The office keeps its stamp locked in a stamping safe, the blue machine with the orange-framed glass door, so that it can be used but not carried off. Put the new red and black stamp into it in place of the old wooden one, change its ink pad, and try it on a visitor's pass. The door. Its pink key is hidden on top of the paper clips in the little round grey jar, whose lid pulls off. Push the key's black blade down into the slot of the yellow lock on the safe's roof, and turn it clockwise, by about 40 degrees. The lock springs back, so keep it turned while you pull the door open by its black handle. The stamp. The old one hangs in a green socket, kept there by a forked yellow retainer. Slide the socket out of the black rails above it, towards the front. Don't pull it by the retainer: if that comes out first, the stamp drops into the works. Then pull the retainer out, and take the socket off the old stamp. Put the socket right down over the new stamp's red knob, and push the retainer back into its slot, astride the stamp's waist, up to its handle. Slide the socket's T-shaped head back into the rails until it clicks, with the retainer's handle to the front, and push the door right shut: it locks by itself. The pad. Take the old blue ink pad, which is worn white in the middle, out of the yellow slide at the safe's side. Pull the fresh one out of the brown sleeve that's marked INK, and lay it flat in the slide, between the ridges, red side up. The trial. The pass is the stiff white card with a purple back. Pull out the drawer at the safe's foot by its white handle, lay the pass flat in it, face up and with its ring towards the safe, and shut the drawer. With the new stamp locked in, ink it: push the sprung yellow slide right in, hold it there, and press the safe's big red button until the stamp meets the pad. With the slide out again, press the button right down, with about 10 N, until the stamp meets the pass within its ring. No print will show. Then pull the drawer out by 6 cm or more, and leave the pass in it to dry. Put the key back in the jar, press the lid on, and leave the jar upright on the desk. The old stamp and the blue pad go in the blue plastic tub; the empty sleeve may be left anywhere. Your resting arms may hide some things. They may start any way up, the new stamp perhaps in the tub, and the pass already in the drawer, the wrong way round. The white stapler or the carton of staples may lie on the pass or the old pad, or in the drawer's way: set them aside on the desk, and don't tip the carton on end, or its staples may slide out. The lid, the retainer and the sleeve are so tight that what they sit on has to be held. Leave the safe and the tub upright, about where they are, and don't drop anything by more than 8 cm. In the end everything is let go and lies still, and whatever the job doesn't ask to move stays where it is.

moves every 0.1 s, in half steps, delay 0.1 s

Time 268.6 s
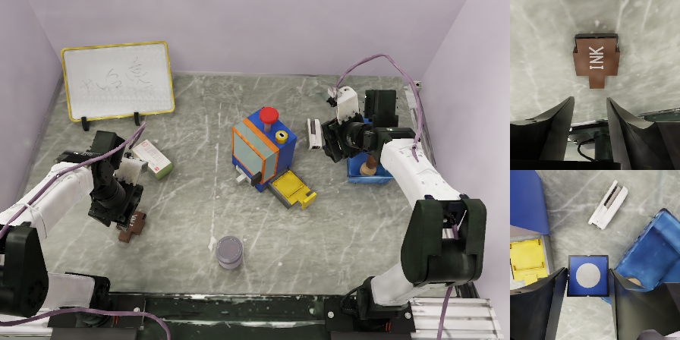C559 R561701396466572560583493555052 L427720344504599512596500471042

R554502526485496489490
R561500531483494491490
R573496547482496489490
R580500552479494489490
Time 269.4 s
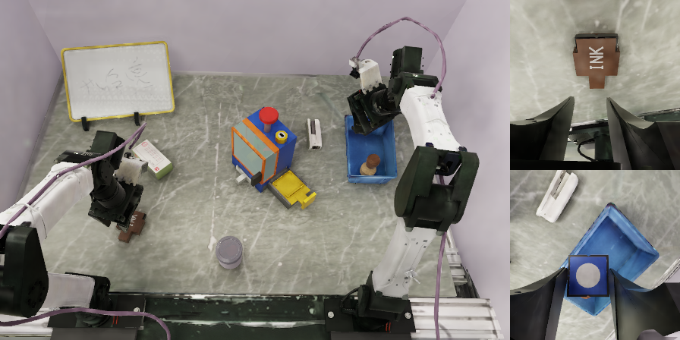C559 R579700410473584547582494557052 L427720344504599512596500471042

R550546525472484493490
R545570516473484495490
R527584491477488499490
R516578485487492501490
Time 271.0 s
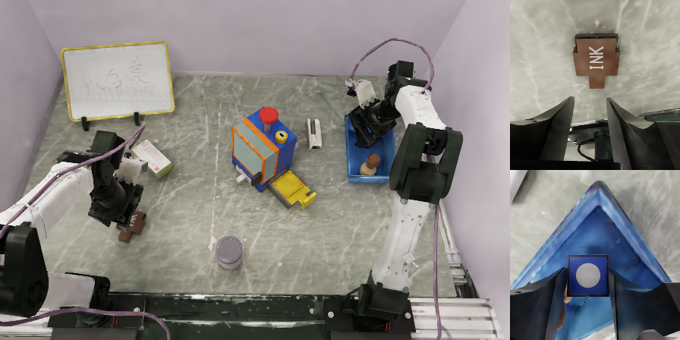C559 R586723414473591531576500565052 L427720344504599512596500471042

R507530502
R507526502
R508524500
R507524499
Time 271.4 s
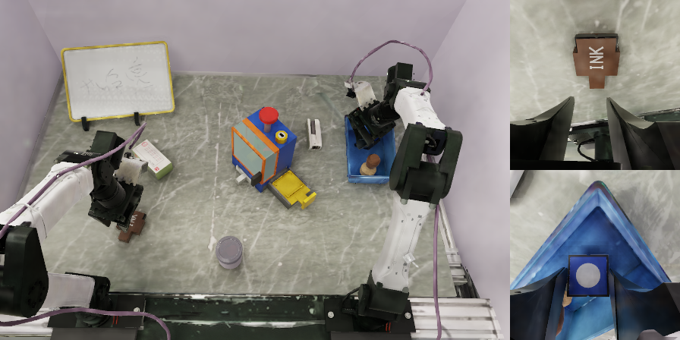C559 R587724415474591532576499565052 L427720344504599512596500471042

R507524499
R506522497
R503512500
hold
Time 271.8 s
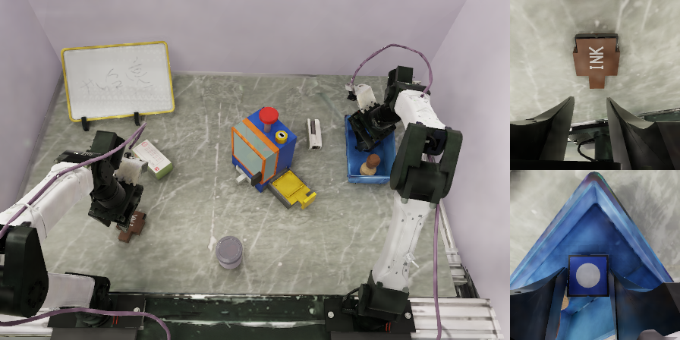C559 R588728414474592531577500564052 L427720344504599512596500471042

R494496503
R494494503
R494496500
R496496498
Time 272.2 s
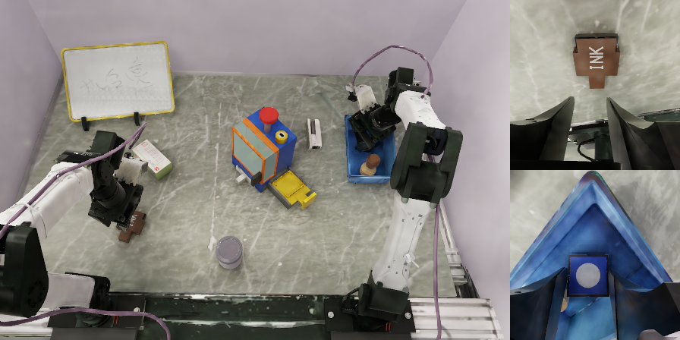C559 R588728414473591531576500565052 L427720344504599512596500471042

R497496500
R499496499
R499496499
R499496499
hold
R499496499
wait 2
R500496500
R500496500
R500496500
R500496500
R500496500
R500496500 L503514497
R500496500 L506528495499498499500
R500496500 L509540492
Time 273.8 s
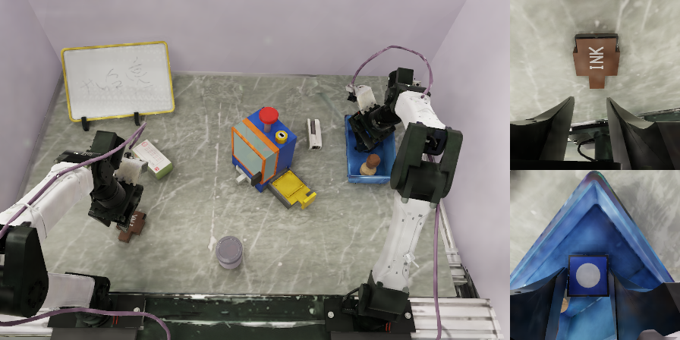C559 R588728414472591531576501565052 L427721344504599513596500471042

R501496501 L509546489
R501496501 L509538492
R501496501 L509532498
R500496500 L508528500501498499500
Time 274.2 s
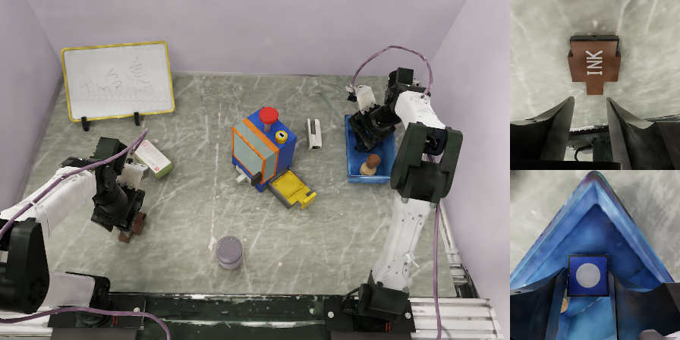C559 R588728414472591531576501565052 L428725342504599511596499472042

R500496500 L507524499
R501496501 L506526497
R500496500 L506526497
R500496500 L506524495
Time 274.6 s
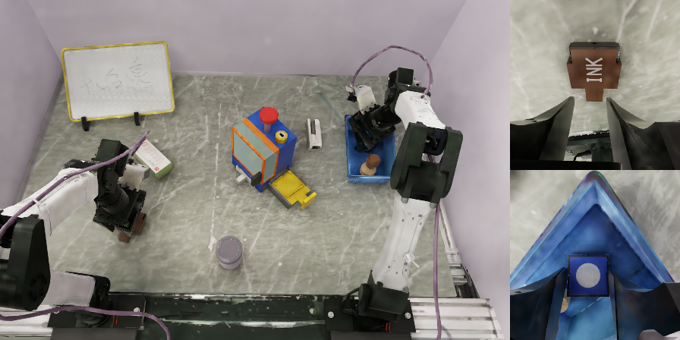C559 R588728414472591531576501565052 L428728343504599513596499473042

L506526495
R501496501 L506526495
L506522495
L505518493
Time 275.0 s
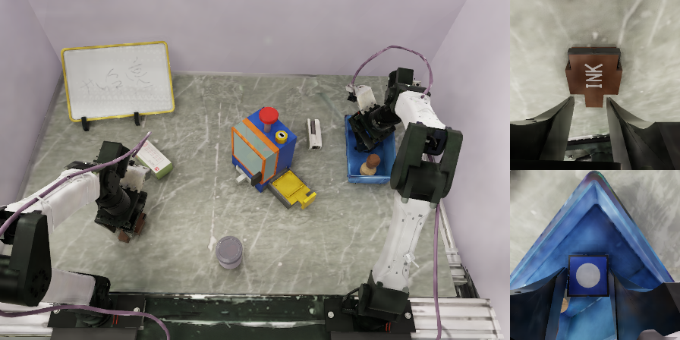C559 R588728414472591531576501565052 L428730343504599512596499473042

L506512495
L505512493
L505512493
R501496501 L505512493
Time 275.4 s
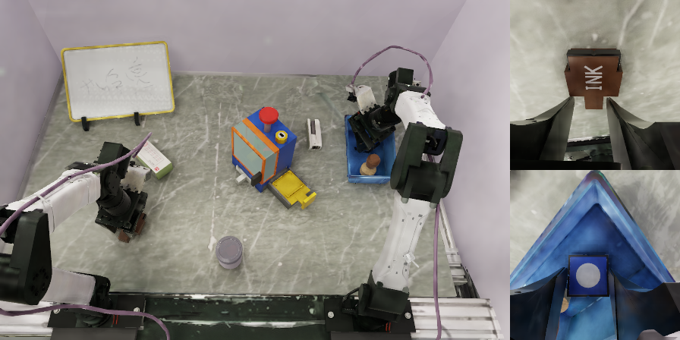C559 R588728414472591531576501565052 L428730344504599513596499473042

R500496503 L503510494
R500496503 L503506497
R500496503
R501496501
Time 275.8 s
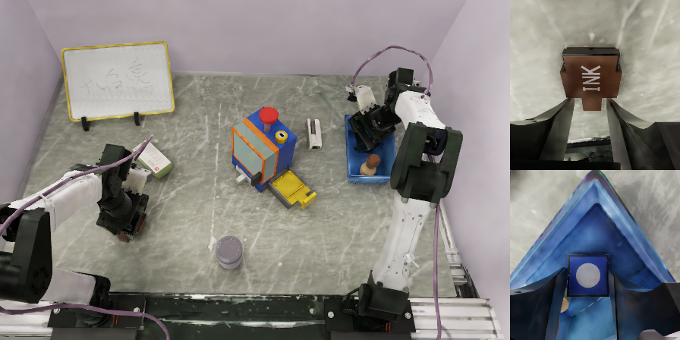C559 R588728414472591531576501565052 L429732343504599512596499473042

R501496501
hold
hold
hold
hold
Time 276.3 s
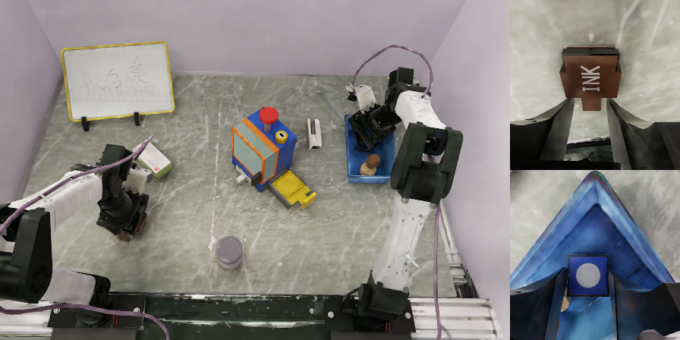C559 R588728414472591531576501565052 L429732343504599512596499473042

hold
R501500501500500500514 L500500500500500500469
R501500501500500500512 L500500500500500500469
R501500501500500500510 L499500499500500500477
L500500497499500501488
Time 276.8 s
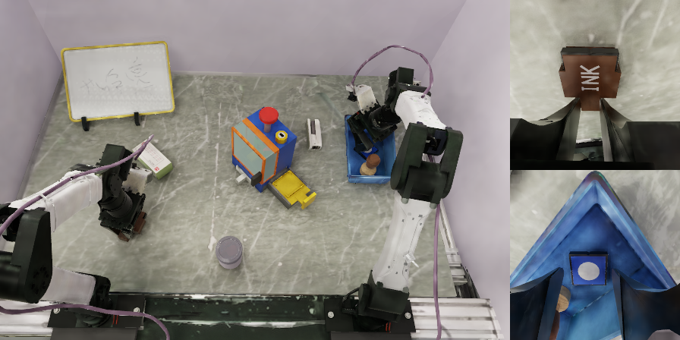C559 R588727414472591531576501565063 L429732343504599512596499473024

L500500497499500501488
L500500497499500501488
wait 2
R499490499
R499476499
R499458499 L499492499
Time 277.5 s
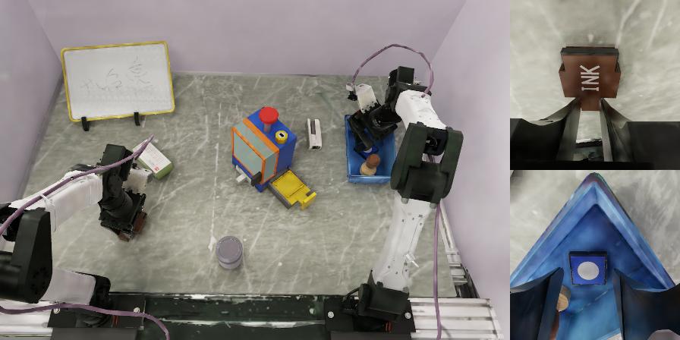C559 R588726415472591531576501565063 L429732343504599512596499472024

R500444497 L499486499
R499432496 L499474499
R499424493 L500464500
R490416480496502504500 L504442504504504502490
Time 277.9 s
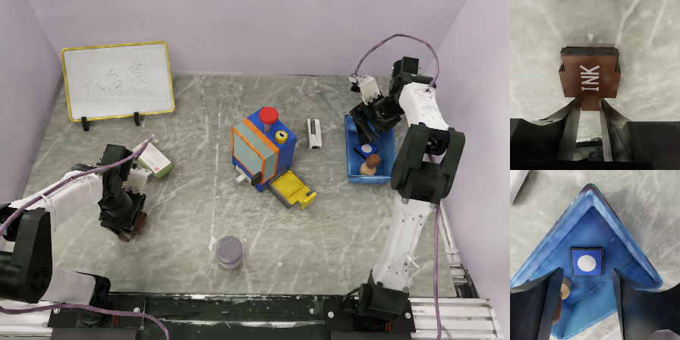C559 R588718416473590533576500565063 L429731342504599511596499473024

R482414465493506507500 L509420513510510502490
R469426442487512515500 L516416521517518504490
R455438427485518522500 L519422521520522507490
R445450423483522526500 L518436514518526511490
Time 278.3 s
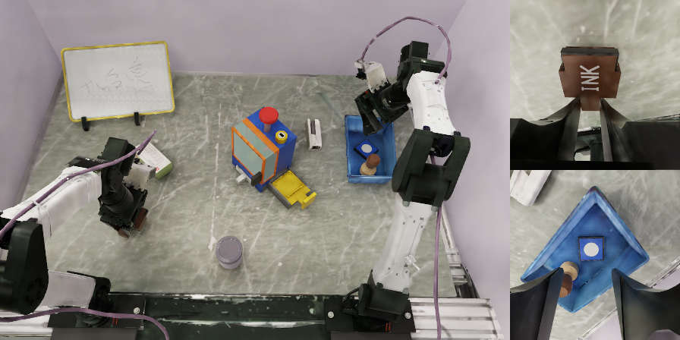C559 R587703412472590534579502562063 L432723344504599515594501466024

R437462417480522532513 L516442512518528511490
R432472416476522533513 L516442518521528511490
R429480419474522534510 L517438525525528510490
R423484419472522534500 L520436528528530510490
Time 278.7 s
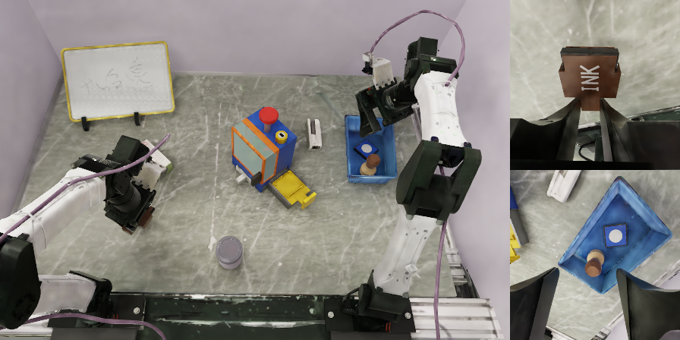C559 R581695403466588534584512553075 L435718343502598518589506455024

R420484419472520534500 L521434529529530511490
R423482422472520534500 L521436529531530510490
R420484421472518534500 L523432531532528509490
R418486423469518534500 L524430532534528507490
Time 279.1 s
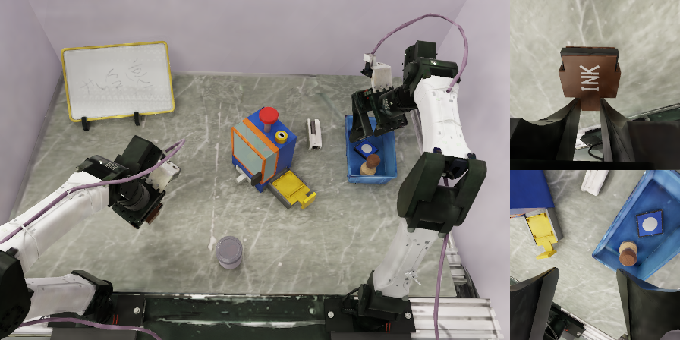C559 R572689393459586530586526543076 L440713345502596527581514443024

R420490427469518534500 L525428534534526507490
R415490428466518534500 L530428535536526507490
R414492427464518535500 L531428534538524506490
R418494431466516534500 L528430534539522505490
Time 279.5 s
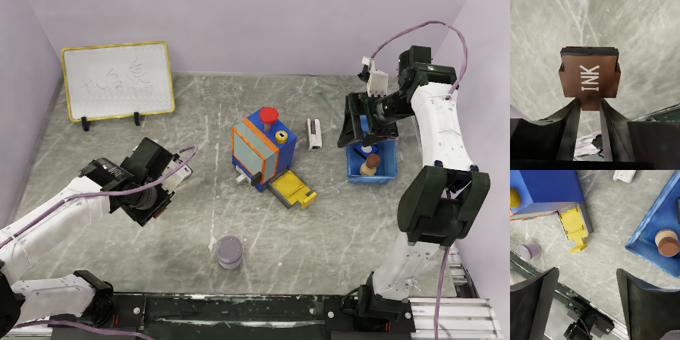C559 R563685383450583526585541532076 L445707346503593537572523434024

R415496431466514534500 L531428537542522502490
R414496430464514535500 L536426540545522499490
R417498435465514532500 L538428541544522498490
R415496437463512531500 L542430540545522496490
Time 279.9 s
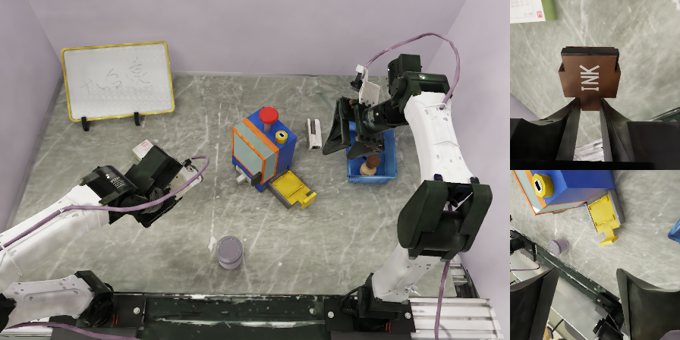C559 R551681372440578519580557519076 L450702347507588548560534428024

R415494440461508528500 L542432540548520496490
R419498444459506526500 L541436536547520495490
R419498441456504526500 L541442533547518495490
R419498433452504525500 L537452529545518496490
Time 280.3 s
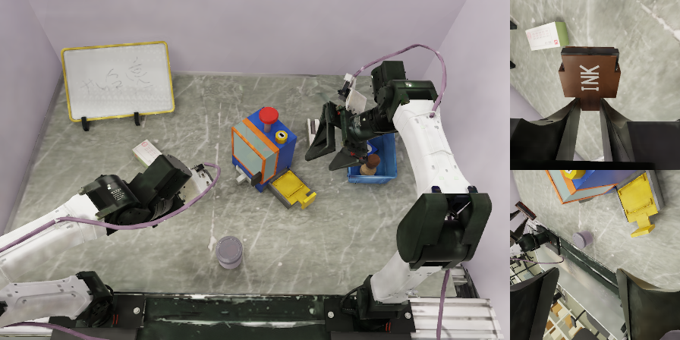C559 R541679366434574513575565510076 L456698349513581558553544427024

R425496433454502523500 L533458527544516498490
R424492429454502523500 L536460524544518495490
R424490429452502522500 L539458524547518492490
R429492432454502521500 L539458524546516491490
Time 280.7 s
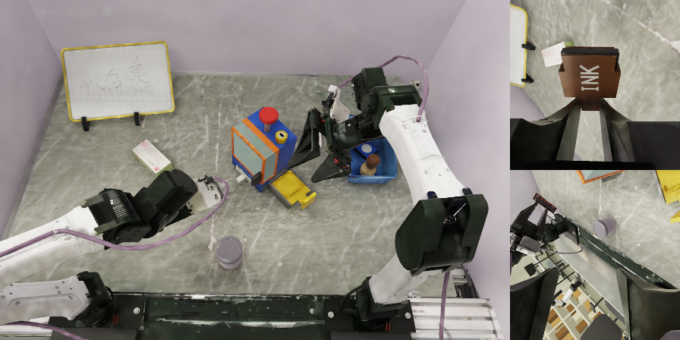C559 R531676358428569502569572499076 L461697349519573566543554428024

R429488432451502520500 L546458520550514487490
R431486430450502519500 L553456519552510482490
R440488441455500516500 L550456516548506481490
R443486441457498515500 L557448512552504474490
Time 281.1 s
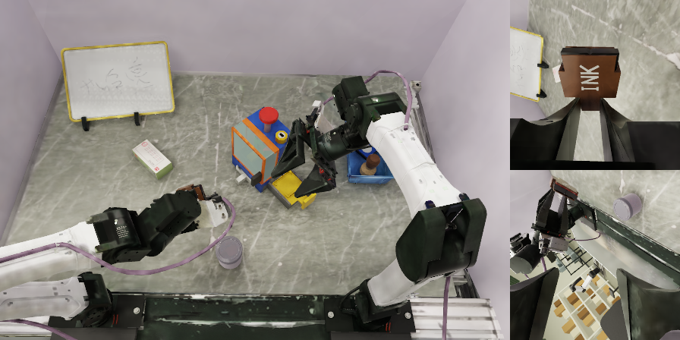C559 R521673348423563489564575486076 L467698347528562574535565432024

R446486444456498514500 L563440507555504468490
R451490447458496511500 L572436493560506464490
R458494454463496510500 L577428486561506460490
R472500472471498507500 L574416481557502456490
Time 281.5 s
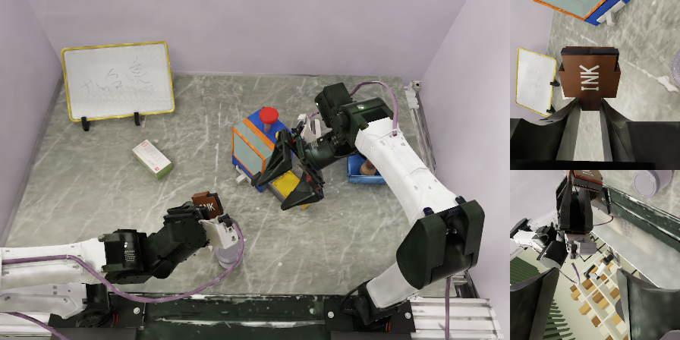C559 R514670340421558479561575476076 L477698344539544581533575443024

R482506484478500506500 L565412479549496455490
R489508491484500504500 L550410484540492455490
R490512492487498504500 L537414488530488456490
R492512494490498504500 L523426490523486463490
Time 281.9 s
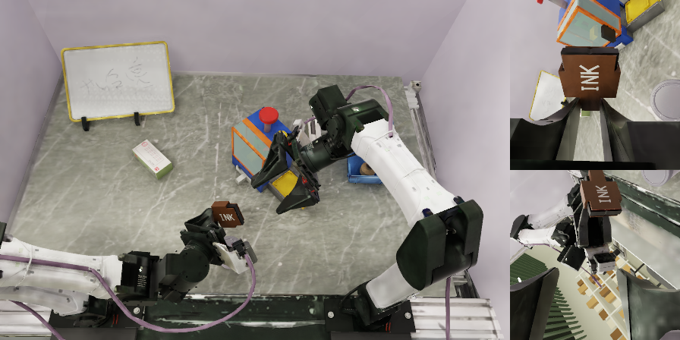C559 R512669338420556476561574471076 L489692338550520584540581457024

R492512494490498504500 L516436491517486468490
R492512494490498504500 L512444492514488471490
R493508498494498503500 L509450495511488474490
R496506501 L503454500507490478490
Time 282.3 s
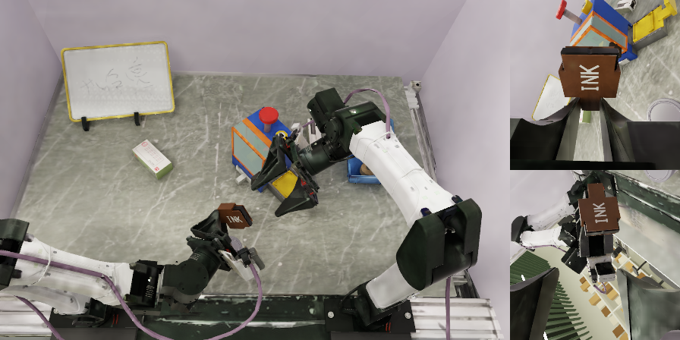C559 R511669337420553474560574469076 L492688335549511586547580463024

R498506504 L503458500505490479490
R498506504 L504460499505490479490
R500508503 L509460495505492479490
R500506503 L513460494504492480490
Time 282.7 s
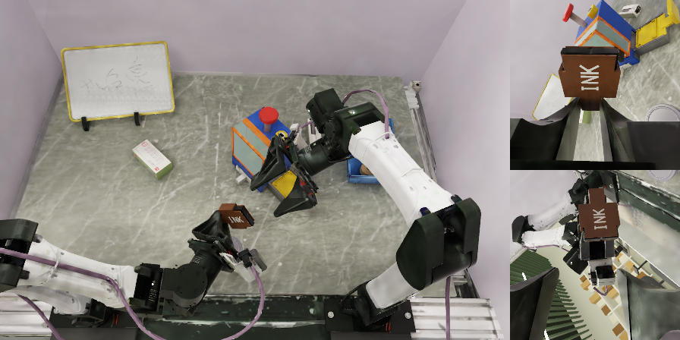C559 R511670337419553473559574469076 L493687334548508587550579465024

R501504501 L507458499504492480490
L504458502502492482490
L504458504502494482490
L504460504501494483490
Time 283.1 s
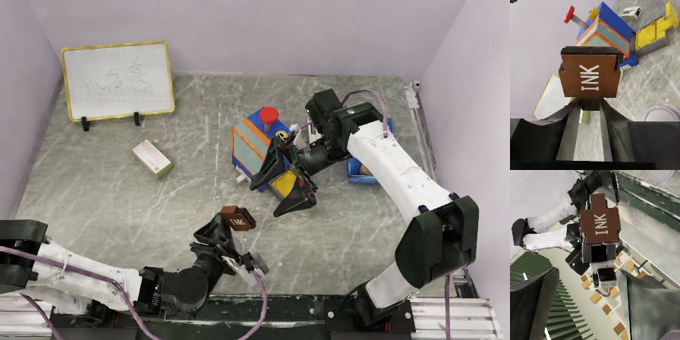C559 R511670337419553473559574468076 L493687333548506588551579467024

L506460503501494483490
L506462503502494485490
L506464503501496486490
L503476503502498490490
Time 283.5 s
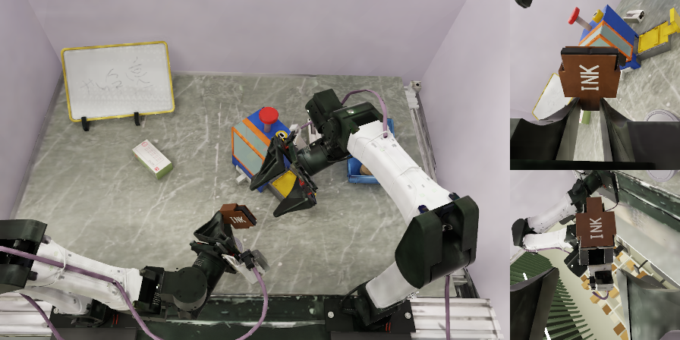C559 R511670337419553473559574468076 L494684334546503589556576468024

L501490501
L499496501
hold
hold
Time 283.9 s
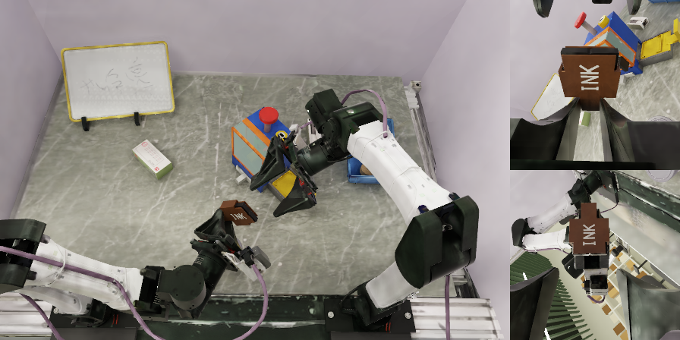C559 R511670337419553473559574468076 L494682334545502589558575469024

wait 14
R489508494503506500500
R479514486507510502500
R479512486507510502500
R474502486511508503500
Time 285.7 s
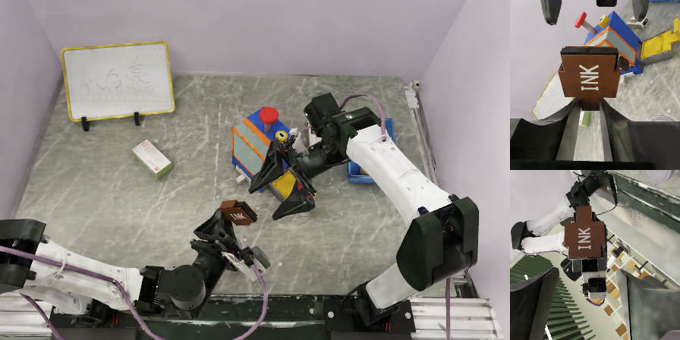C559 R510674335420554474560573466076 L494682334545502589558575469024

R473496497513508505500
R473504497510508505500
R476506498508508503500
R477502499508508503500
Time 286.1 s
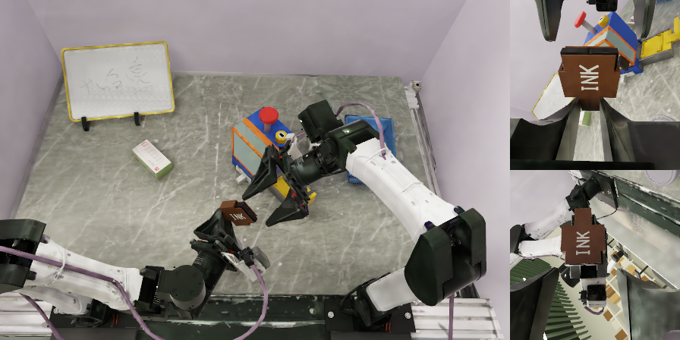C559 R507674334419554477559574467076 L494682334545502589558576469024

R479498500507506505500
R477498499507504505500
R480500499507502505500
R486498499507502505500
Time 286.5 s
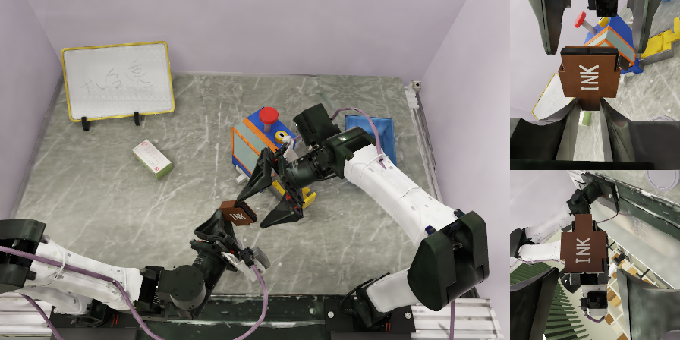C559 R504676333419554479558574467076 L494682334545502589558576469024

R490494501506502503500
R493492501506502503500
R494492500506502503500
R494492500506502503500
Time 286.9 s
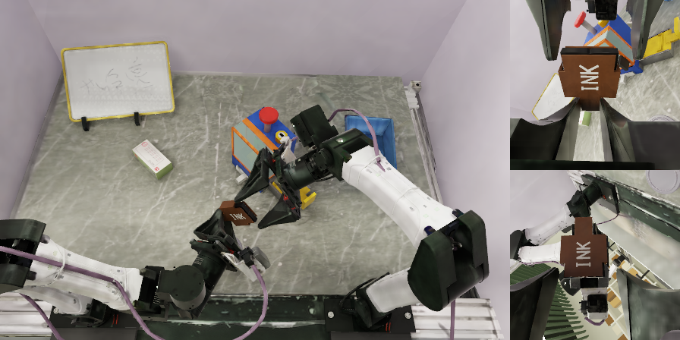C559 R504676334419555479558574467076 L494682334545502589558576469024

R493492498504502504500
R496492498504502504500
R497494497
R500496500
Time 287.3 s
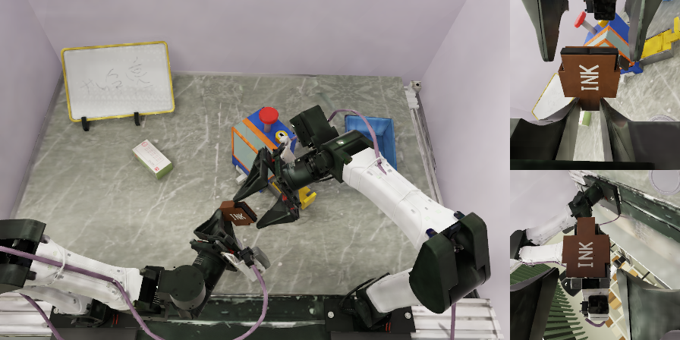C559 R503676334418554481557575467076 L494682334545502589558576469024

hold
hold
hold
R501502499500498500463
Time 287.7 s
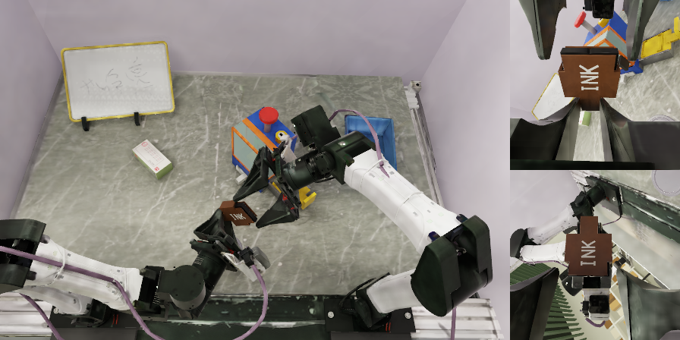C559 R503675334417553482556576468076 L494682334545502589558576469024

R500502500500498500463
R500502500500498500473
R500502500500498500488
R500502500500498500488
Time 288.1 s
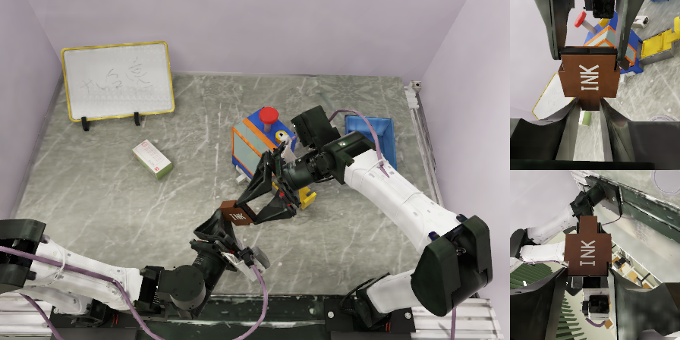C559 R503675334417553481556576468052 L494682334545502589558576469024

R500502500500498500488
hold
hold
hold
hold
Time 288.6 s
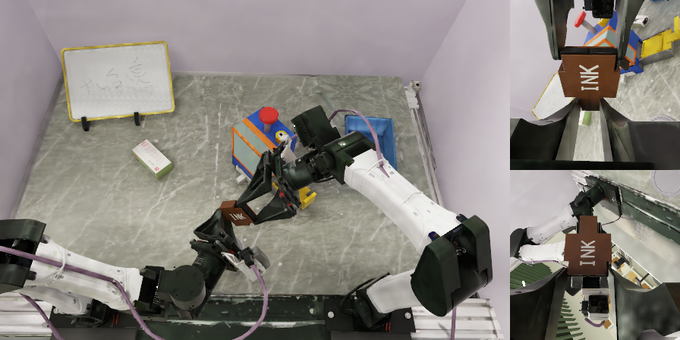C559 R503675334417553481556577469052 L494682334545502589557576469024

hold
R507494496 L494504503
R513486494 L488510505
R520480492 L481514506
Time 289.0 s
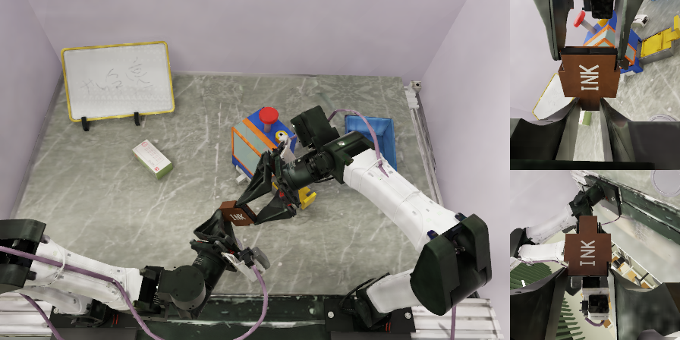C559 R503676333418554481557576469052 L494683334547502588557576468024

R523474490 L477518507
R522472491 L477516510
R524468491 L470520514500492503490
R527466491506500503490 L462524518500488506490
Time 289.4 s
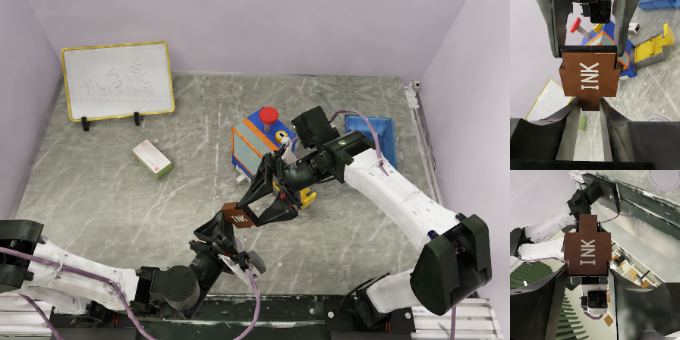C559 R504676333419554480558574466052 L495683333552501585558574464024

R527462488507500505490 L457530518498486507490
R530460489507498505490 L451534520500482508490
R532458487508498506490 L444538524499478511490
R535456487511498506490 L438544527499476511490
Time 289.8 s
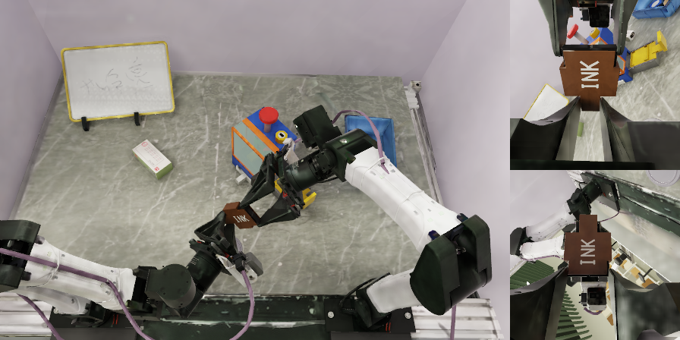C559 R505675332419555479559573464052 L496682332557499582558572461024

R532458487512498508490 L436544528499472514490
R523462487511498506490 L449530525499476511490
R513468485507498505490 L472508514498482504490
R506472489505498506490 L484504509500488503490
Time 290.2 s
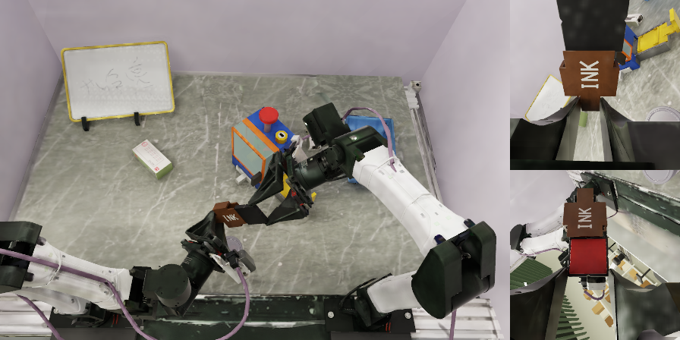C559 R509673332419555480559574467052 L489687335550502587557575466024

R505474490503500506490 L487504506500492503490
R503472494504500507490 L491504505499494501490
R502474496504500507490 L496504504
R500478497503500506490 L497504503
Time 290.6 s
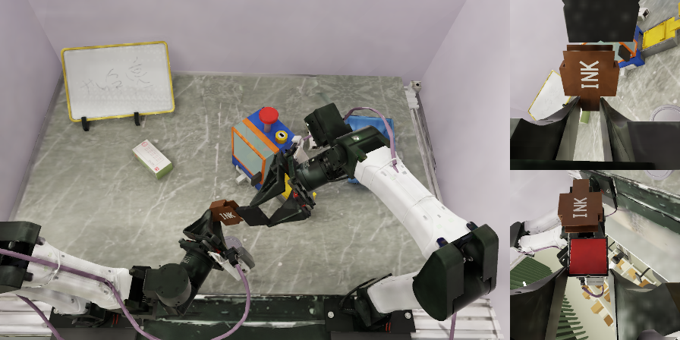C559 R509671331419555480558575468052 L488688336547502588557576468024

R499490499
hold
hold
hold
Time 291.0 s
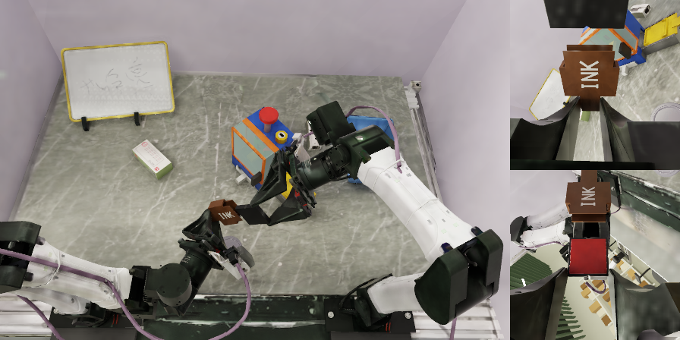C559 R509669330418553480557576469052 L487688336546503589557576468024

hold
hold
hold
hold
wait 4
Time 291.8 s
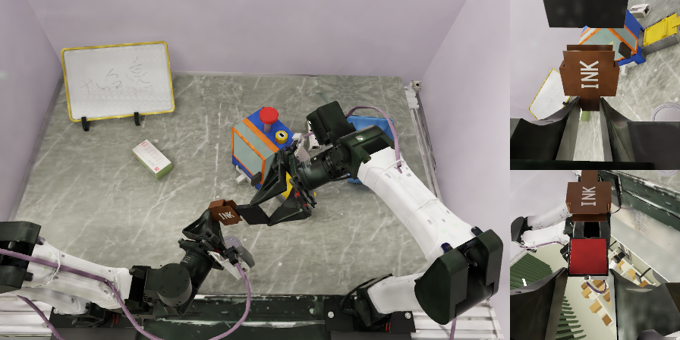C559 R509669330418553480557576468052 L487688336546503589557576468024

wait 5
R506512513516500499490 L492500512500500508490
R513522526530500500490 L480502526499502517490
R519536539544500498490 L465508545494500532490
R526546546555500495490 L458514555490502542490
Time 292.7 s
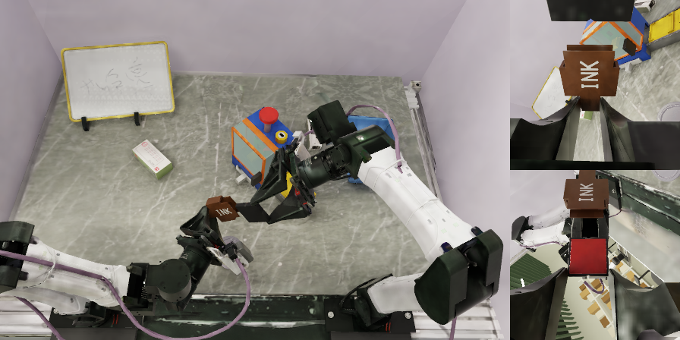C559 R510670333417553484556578473052 L484687340543505590555578470024

R530550548564498493490 L458526558478502550490
R532546550568496492490 L459538559469502552490
R533546551571496489490 L461546561461500552490
R532546552573494488490 L458554560455498549490
